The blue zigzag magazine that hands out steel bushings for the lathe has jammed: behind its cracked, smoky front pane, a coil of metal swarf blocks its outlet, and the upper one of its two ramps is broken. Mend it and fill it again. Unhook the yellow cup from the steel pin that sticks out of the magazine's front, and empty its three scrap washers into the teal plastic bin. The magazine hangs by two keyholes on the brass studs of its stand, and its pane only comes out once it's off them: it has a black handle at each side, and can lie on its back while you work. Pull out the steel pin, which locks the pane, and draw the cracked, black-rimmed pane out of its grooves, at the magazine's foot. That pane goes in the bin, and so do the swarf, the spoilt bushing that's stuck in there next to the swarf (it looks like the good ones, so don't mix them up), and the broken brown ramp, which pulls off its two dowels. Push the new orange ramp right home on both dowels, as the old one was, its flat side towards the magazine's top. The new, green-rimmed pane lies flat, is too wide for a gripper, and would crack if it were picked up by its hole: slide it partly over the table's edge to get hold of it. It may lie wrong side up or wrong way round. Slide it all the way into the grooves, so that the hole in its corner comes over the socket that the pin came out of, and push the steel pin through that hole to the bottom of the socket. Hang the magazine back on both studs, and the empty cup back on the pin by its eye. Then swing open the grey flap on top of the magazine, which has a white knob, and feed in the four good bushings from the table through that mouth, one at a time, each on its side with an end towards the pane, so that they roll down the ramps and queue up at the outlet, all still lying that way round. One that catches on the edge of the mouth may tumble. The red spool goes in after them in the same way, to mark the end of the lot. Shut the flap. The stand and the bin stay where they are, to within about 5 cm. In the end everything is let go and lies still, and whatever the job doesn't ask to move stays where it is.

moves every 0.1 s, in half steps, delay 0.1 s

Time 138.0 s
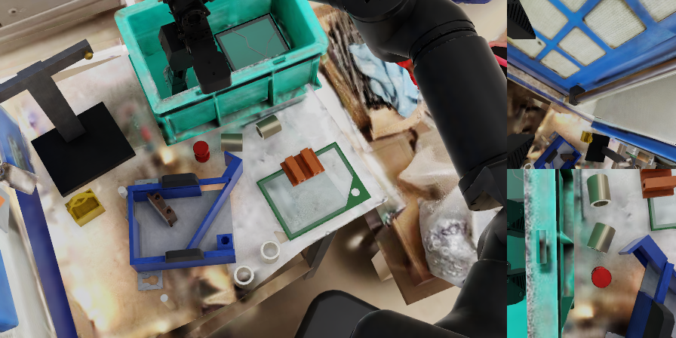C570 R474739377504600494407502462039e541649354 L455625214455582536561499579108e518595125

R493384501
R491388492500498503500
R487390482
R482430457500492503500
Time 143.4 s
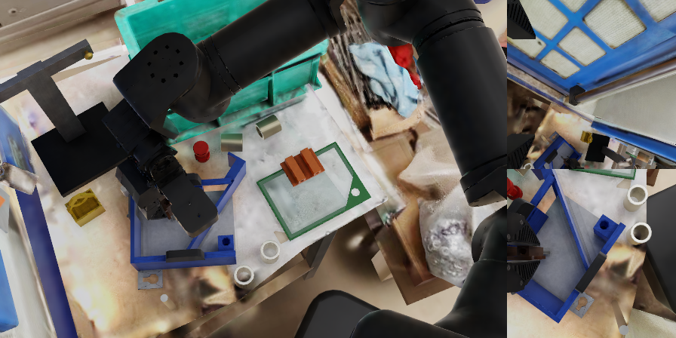C570 R464734321501600500422501437018e538642354 L455625214455582536561499579108e518595125

R467398536498504507490
R465398551498508507490e510478502
R480424562498512504490e515488505
R494450563497512503490
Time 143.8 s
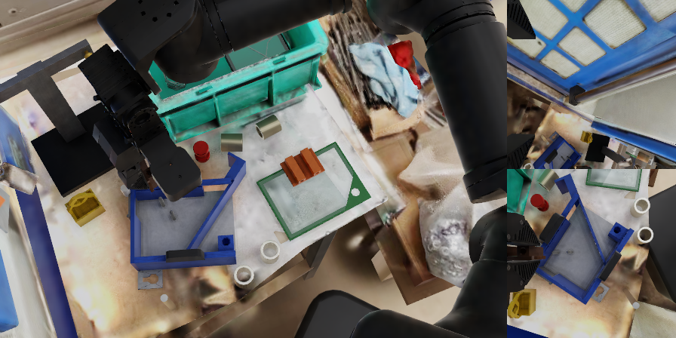C570 R459715328499600499420498440018e540637355 L455625214455582536561499579108e518595125

R505462567498514501490
R501472544498510501490
R505478546498510501490
R514480559499512498490
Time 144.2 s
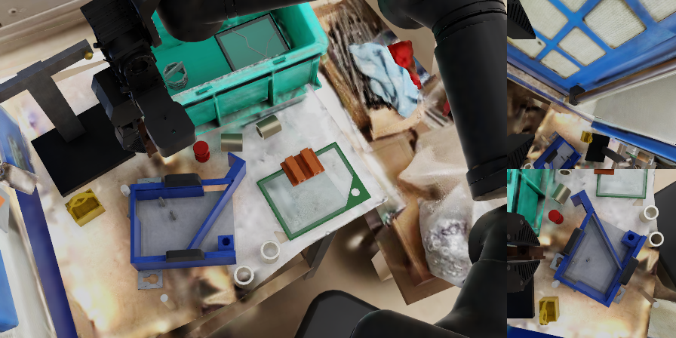C570 R460709340499600497415498447018e544636356 L455625214455582536561499579108e518595125

R516478574500514500490
R508484546498510501490
R511486546498510501490
R517486559499512498490e513488502
